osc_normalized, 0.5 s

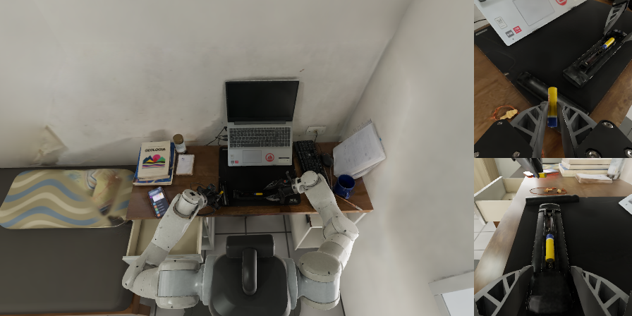R 476 -129 18, 3 85 -53, 100 -4 -1, 47. L 451 119 69, 49 -49 -72, -72 -69 -2, 10. Camera -123 35 1239, 56 -1 -83, -2 -100 0

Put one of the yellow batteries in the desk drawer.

[0.002, -0.002, -0.001, 0.000, 0.000, 0.000, 0.38, -0.436, 0.730, -0.028, -0.080, -0.053, 0.721, 1.00]
